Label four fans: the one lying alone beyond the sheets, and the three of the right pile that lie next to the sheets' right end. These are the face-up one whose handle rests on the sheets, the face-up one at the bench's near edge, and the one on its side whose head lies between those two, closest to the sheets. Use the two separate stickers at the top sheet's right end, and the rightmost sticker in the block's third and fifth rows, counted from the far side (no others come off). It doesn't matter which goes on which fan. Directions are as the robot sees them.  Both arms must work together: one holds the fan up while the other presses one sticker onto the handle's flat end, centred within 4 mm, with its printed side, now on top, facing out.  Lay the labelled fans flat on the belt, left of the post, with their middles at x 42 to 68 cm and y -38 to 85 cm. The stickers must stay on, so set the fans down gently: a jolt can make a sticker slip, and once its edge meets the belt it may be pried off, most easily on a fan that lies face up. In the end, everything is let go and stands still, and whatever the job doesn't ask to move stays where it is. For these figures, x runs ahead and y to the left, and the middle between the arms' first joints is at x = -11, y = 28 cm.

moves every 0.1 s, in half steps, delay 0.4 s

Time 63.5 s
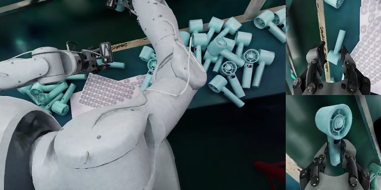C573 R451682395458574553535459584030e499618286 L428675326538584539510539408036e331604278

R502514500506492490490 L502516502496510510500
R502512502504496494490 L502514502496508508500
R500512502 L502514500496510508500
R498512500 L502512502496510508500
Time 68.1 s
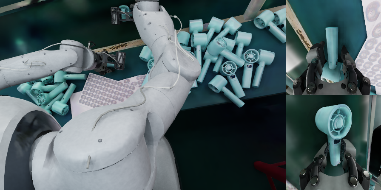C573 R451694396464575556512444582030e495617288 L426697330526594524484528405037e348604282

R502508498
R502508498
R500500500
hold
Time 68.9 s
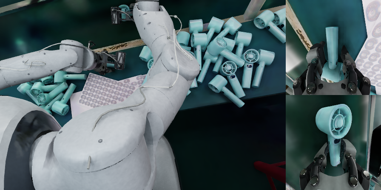C573 R451694396464574556512444582029e495617289 L426697330526594524484528405037e348604282

R500502500500500502509 L500500502500500500473
R500500500500500500507 L502498502500500500482
L502500500500500500485
R500498498 L502500500500500500485
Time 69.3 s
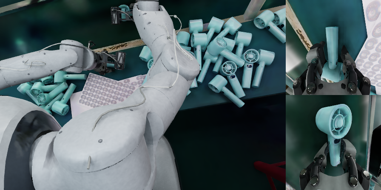C573 R451694396464574556512444582030e495617289 L426697330526594524484528405032e348604282

R502498498 L502500500500500500485
R508488488 L502488500
R513480478 L502478500
R519464467496506504500 L502454502
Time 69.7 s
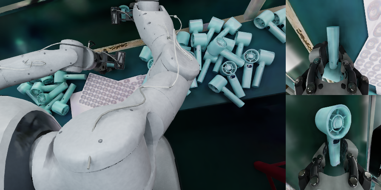C573 R450694396463574556512444582038e496617288 L426697331525594524484528405025e348604282

R523454461494510508500 L500438506
R526446453490516514500 L502434506504502496490
R532444445487520518500 L502436506504504494490
R530456437485520517500 L498454502504506494490
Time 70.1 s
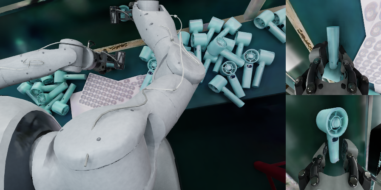C573 R451690394463574556513444582038e499618286 L426695330525594523484528405025e347603282

R530468433486520514500 L498468504506506494490
R520480439488516512500 L498482502506504496490e480502495
R522486439488516510500 L498486502506504496490e482504493
R520488433486518510500 L498490498504506494490
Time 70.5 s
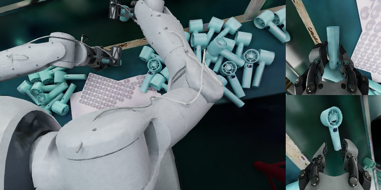C573 R456679385462574555529453584038e509620276 L426684330528593524483529406025e342600283

R520490435486516510500 L496492496504506494490
R518494433486516510500 L496492500504504494490
R520494429484518511500 L496492500506504494490
R518496431486516508500 L496492502506504494490
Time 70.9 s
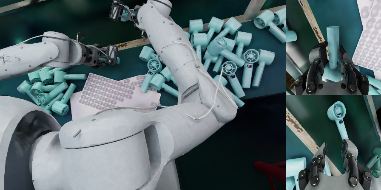C573 R460673371462576553546466582038e515621264 L425680330532591526480534408025e337599283

R518498431486516508500e530484451 L496492500504506494490
R517500425482518509500e528480449 L496492502504506494490
R518502427484516505500 L494492504504504496490
R516502429484516507500 L496492506506504496490
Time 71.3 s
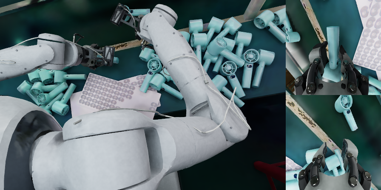C573 R463672360462578550556477579038e520620255 L425679330536589528479537409025e334599282

R515504423482516507500 L498490506506506494490
R516504429484516507500 L496492504504504494490
R514506427484516505500 L494492506504504494490
R515508423480518505500 L498492508506504492490
